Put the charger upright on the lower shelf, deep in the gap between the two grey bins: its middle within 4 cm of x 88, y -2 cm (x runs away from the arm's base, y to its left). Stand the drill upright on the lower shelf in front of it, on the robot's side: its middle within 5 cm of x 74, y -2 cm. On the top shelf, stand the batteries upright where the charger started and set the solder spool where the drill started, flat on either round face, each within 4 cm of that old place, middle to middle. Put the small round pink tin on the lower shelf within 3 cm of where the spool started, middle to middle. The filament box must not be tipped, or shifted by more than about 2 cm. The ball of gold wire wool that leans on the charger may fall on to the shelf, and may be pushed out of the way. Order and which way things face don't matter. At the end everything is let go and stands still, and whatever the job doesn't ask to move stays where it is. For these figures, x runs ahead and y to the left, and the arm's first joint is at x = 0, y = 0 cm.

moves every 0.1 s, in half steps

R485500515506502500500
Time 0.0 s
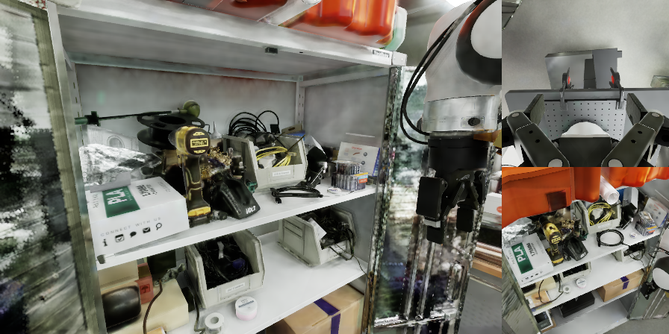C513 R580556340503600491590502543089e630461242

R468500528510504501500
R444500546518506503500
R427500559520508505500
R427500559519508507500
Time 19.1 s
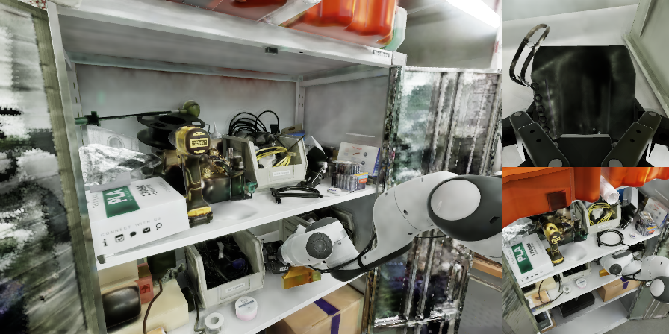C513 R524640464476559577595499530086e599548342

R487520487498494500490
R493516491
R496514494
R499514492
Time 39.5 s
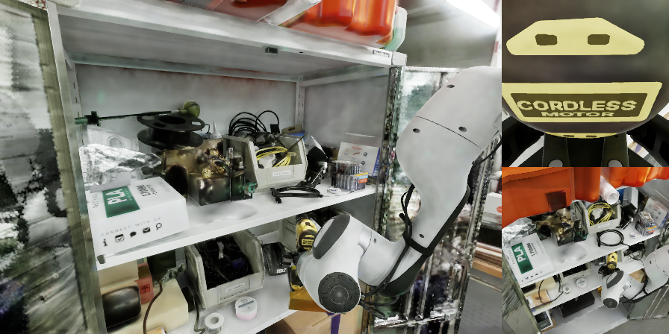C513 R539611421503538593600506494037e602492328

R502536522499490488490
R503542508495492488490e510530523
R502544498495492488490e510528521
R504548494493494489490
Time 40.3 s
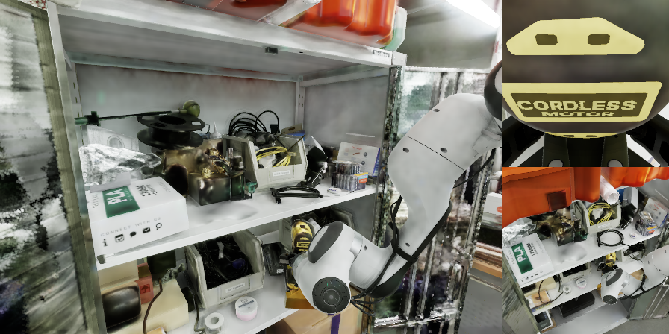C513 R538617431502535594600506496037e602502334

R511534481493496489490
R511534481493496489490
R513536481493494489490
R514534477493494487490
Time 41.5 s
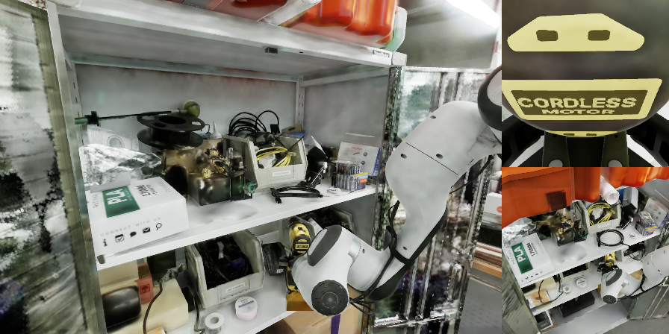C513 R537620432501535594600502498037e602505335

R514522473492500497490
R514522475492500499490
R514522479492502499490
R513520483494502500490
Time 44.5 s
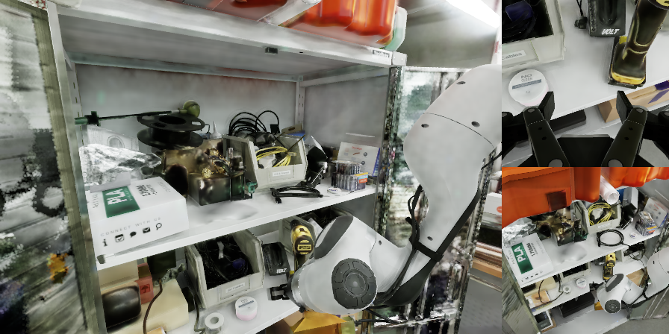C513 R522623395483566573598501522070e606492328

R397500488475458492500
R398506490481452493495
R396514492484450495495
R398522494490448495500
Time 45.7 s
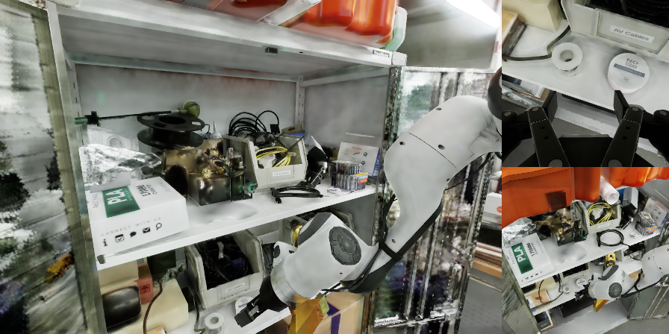C513 R495627382449576540565503576065e604505336

R454516521508478505500
R456514521508478505500
R456514521510478507500
R458514521510478507500
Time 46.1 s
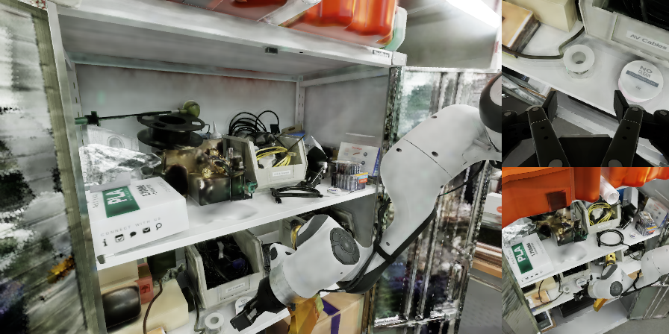C513 R492628380444575535556503583065e604509337

R458516521510480507500
R460514521510482507500
R466512524508486505500
R472510524508490505500
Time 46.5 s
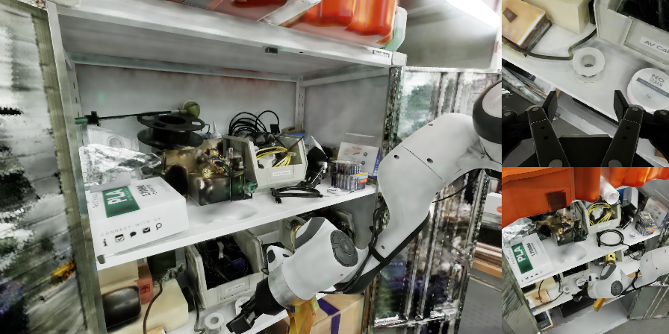C513 R489629380440574531549503587065e604512339

R478508526508494503500e497534512
R480506527508496503500
R482506527506498502500
R484504529506498502500
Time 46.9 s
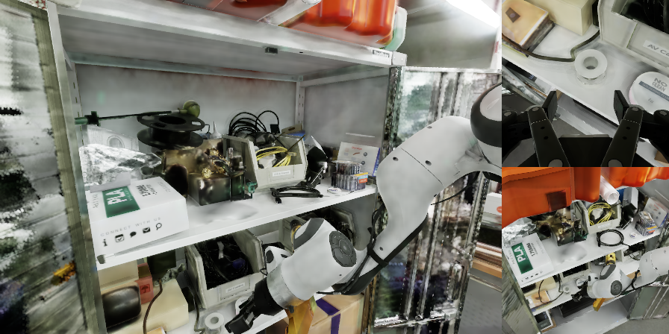C513 R488630380439573531548503588065e604513339

R486506527
R489506519
R493504510
R496502502
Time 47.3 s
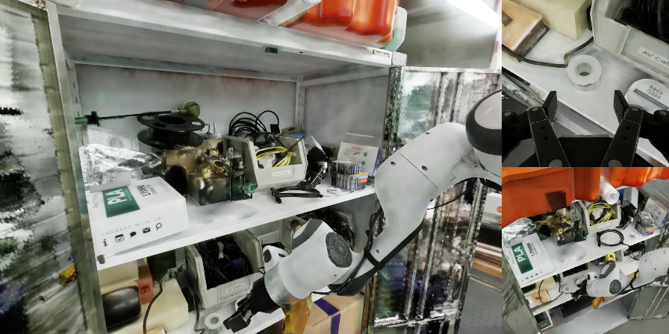C513 R487631383439572532547501588065e604517340

hold
R500496498
R500496498
R502496498
R502496498
R502496498
R502496498
R502496500
R502496500
R504498500
R504498500
R504498500
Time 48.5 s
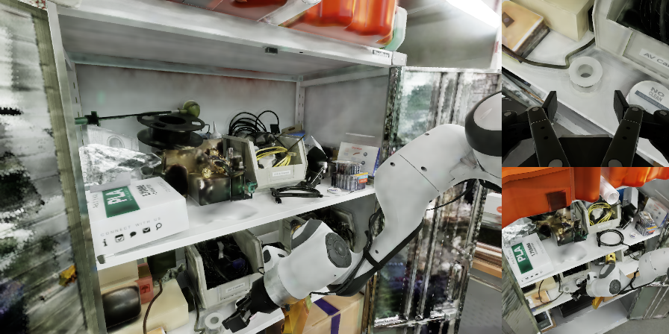C513 R486630383438572532547501588065e604517340

hold
hold
R504502498
R504502496
R504502496
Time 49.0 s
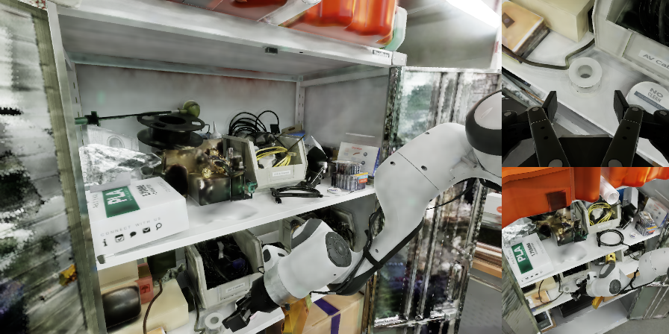C513 R486630383438572532547501588065e603517340

R502502498
hold
hold
hold
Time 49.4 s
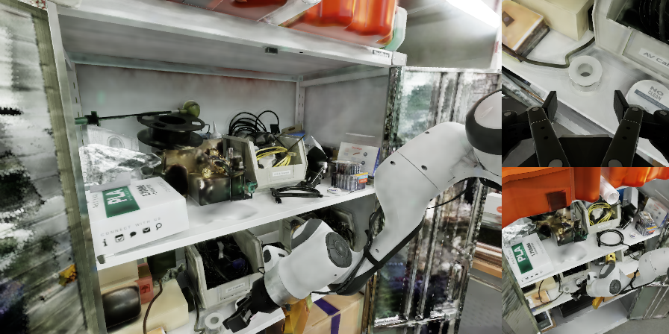C513 R486630383439572532547501588065e603517340

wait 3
R485512507
R471524514
R454536521
R438544525500502500500
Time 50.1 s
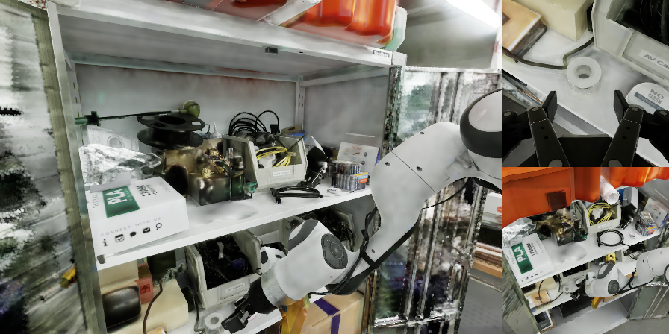C513 R484632384440573533547499588065e600517339

R434552523
R436556521e452582504
R448556520
R460556519
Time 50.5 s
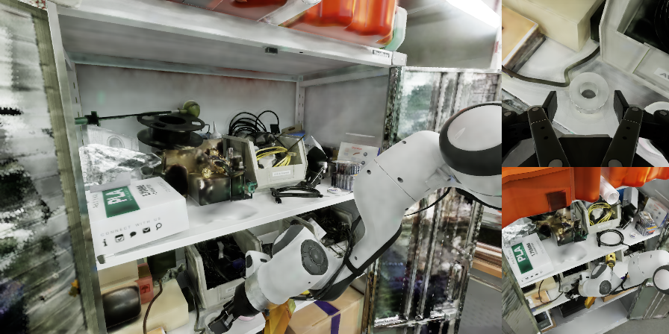C513 R476636387440573534549498587065e592522338

R473552518
R479546514
R485538511
R487532507
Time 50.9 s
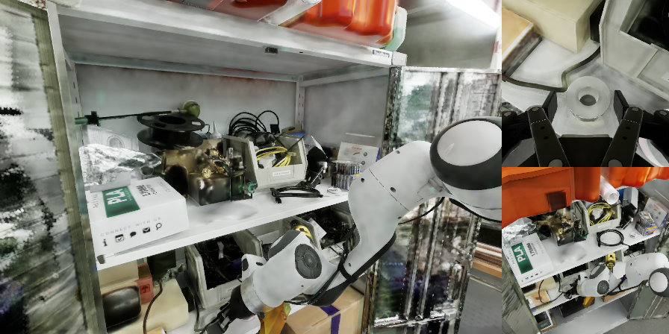C513 R474639388440572534549499587065e590527339

R492528505
R494526504
R494526502
R494526502
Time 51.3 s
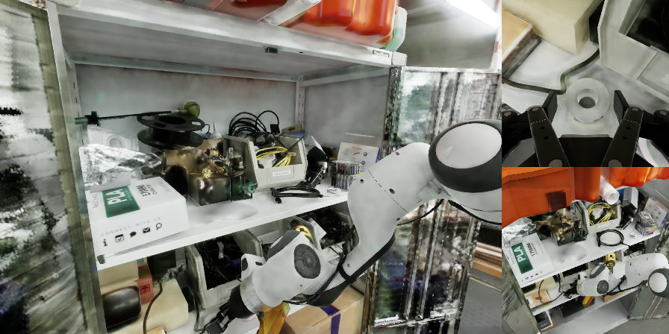C513 R474639389440572534549499587065e590528339

R496526500
R496520500
R496512500500498500460
R496500500500500502460
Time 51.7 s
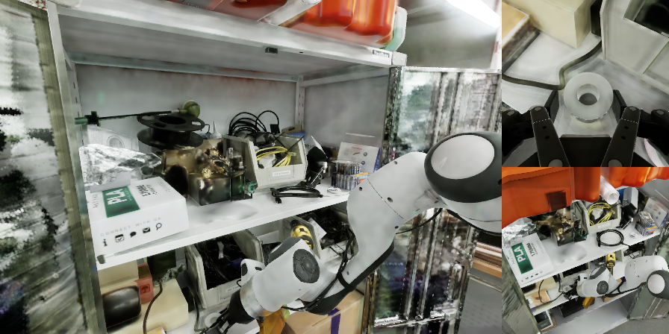C513 R474643389440573532548500588057e589532339

R496494500502500502460
R498490500502500502460
R500492500502500500460
R504494502502500500460
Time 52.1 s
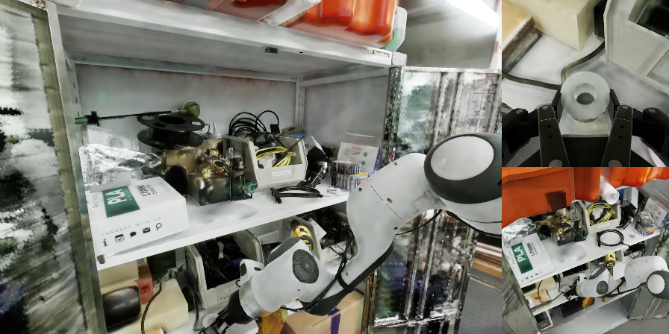C513 R473643388439572532547501588051e589532339

R504494504
R504496502
R504498502
R504502500
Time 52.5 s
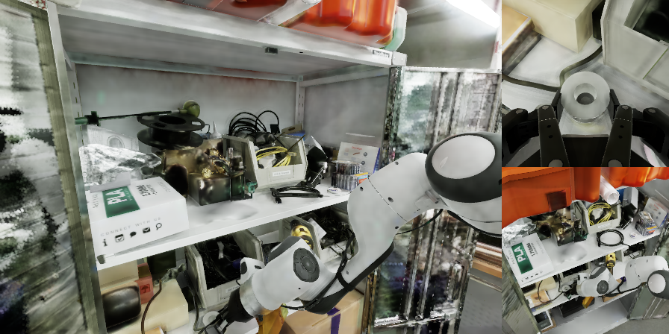C513 R473642389439572532547501588051e590532339

R508490495
R513476489
R517462485
R523450484
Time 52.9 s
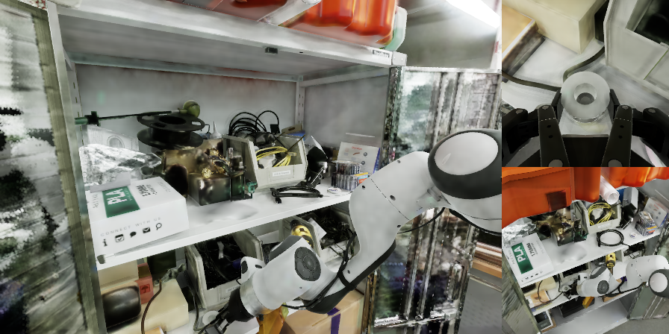C513 R473640388438572532547501588051e591531340

R523456488
R521468492
R517480493
R511486493
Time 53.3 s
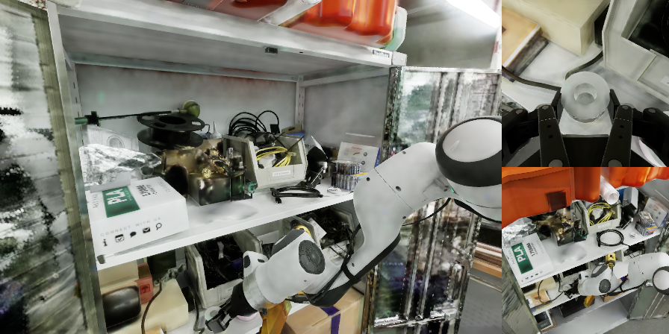C513 R474636387438572532546500589051e593527340

R508490495
R508492497
R508492499
R508492501
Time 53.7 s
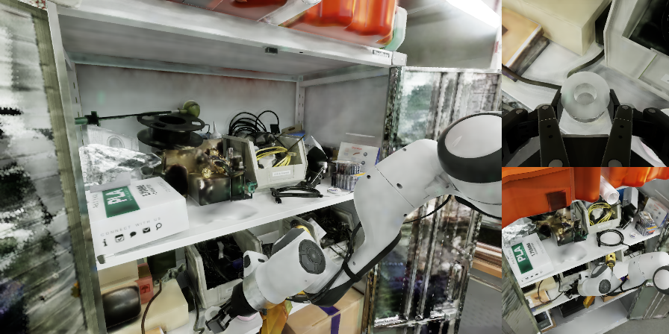C513 R475635386439572532547501588051e593525340

R506496500
R506500502
R504504502
R500504500
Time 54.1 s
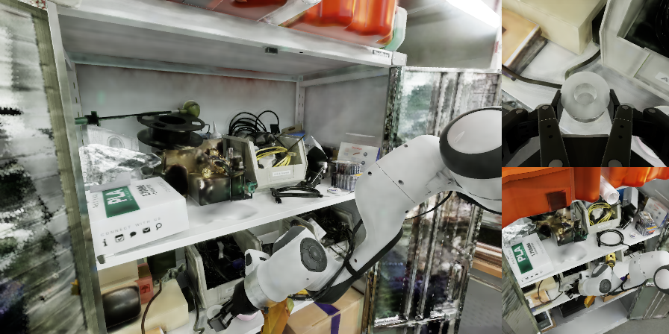C513 R476635387439572533548500588051e594523339

R496504500
R494502498
R494502498
R494502500
R496502500
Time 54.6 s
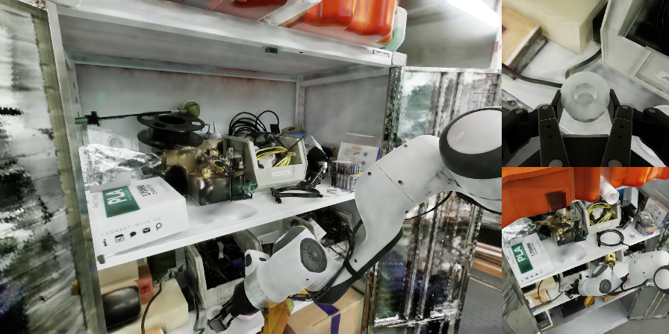C513 R476635386439572533548500588051e593523339

hold
hold
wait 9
R511486481496502498490
R525470464494504494490
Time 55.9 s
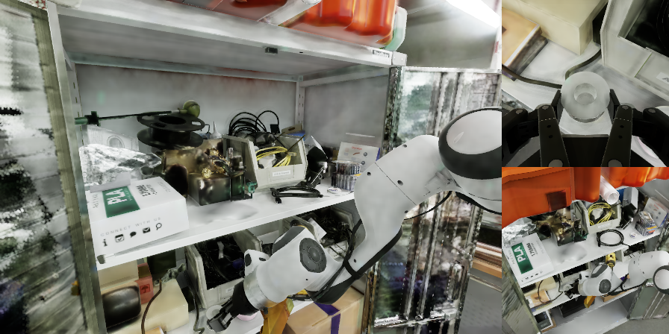C513 R476635386439572533548500588051e593522339

R547440437493508487490
R566412417491510481490
R581382410494514479490
R573400433497512482490e517338431
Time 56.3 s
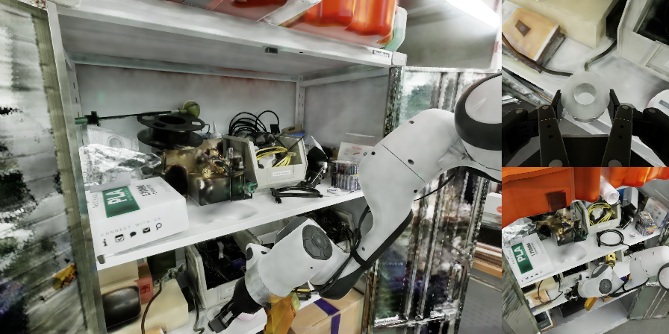C513 R479625376443576530550504586051e593509334

R581392434499514482490
R579384438499518484490
R577372436499520486490
R564352443505520488490
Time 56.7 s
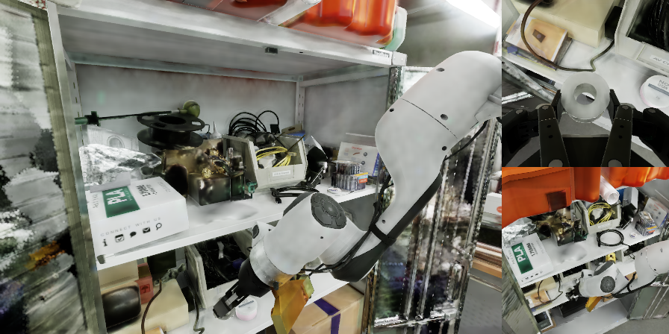C513 R484608369447579532557505582051e595490323

R556340450507518492490
R547334457510518495490
R545336463510518497490
R541340467510516499490
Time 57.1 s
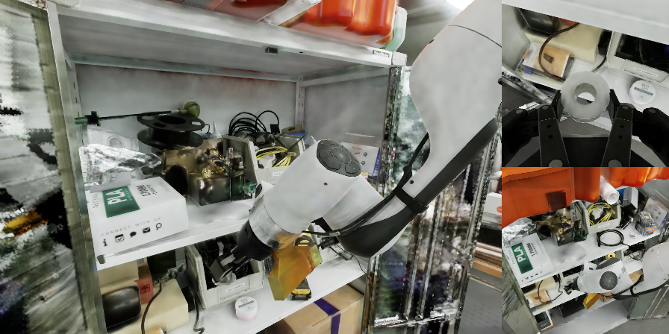C513 R484583365450577540566504575051e598473305

R536346469510516499490
R530352480510512499490
R525360492512510497490
R514398521510500495490
